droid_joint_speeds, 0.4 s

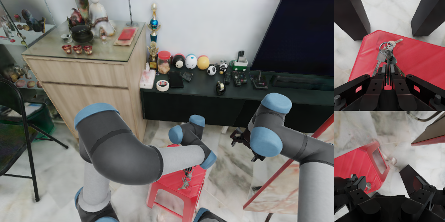R joints -205 -117 116 -88 -90 19, 327 -257 329, -1 0 -100, -69 -72 1, 85. L joints -229 -71 111 -111 -107 139, 349 -57 84, -42 3 -91, 8 100 0, 6. Camera -64 55 963, 68 3 -73, 8 -100 3

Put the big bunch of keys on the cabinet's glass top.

[0.00, 0.00, 0.00, 0.00, 0.00, 0.00, 0.00, 0.00, 0.00, 0.00, 0.01, 0.00, 0.00, 1.00]
